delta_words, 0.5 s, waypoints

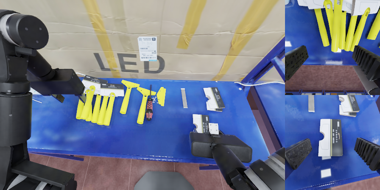R 228 497 124, 21 80 56, 98 -16 -14, 79. L -280 419 237, 2 100 -1, 100 -2 -3, 80. Camera 559, -3 86 51, 100 3 0

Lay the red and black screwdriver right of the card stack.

R right 49 up 106 away 125 tipaway 6 cw 9 tipleft 15 open 1 L right 0 tipaway 0
